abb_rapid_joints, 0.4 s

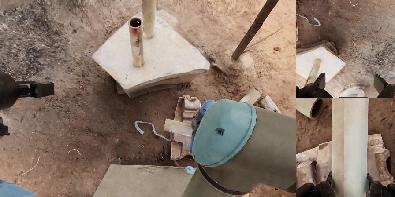R joints 72 -63 141 -168 -90 -93, 399 -216 -91, 0 0 -100, -97 24 0, 56. L joints 71 -127 113 -105 -82 -14, 376 288 432, 50 0 -87, 2 100 1, 88. Camera 150 1 907, 38 0 -92, 2 -100 0
T_ROB_R: MoveAbsJ [72.1,-63.0,140.7,-168.3,-90.1,-93.3], vmax, fine, tool0;
T_ROB_R: g_MoveTo 56.5;
T_ROB_L: MoveAbsJ [71.5,-127.1,112.6,-104.7,-81.6,-14.1], vmax, fine, tool0;
T_ROB_L: g_MoveTo 87.6;

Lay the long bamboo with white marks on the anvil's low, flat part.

T_ROB_R: MoveAbsJ [73.5,-55.6,140.2,-175.3,-90.1,-93.4], vmax, fine, tool0;
T_ROB_R: g_MoveTo 16.7;
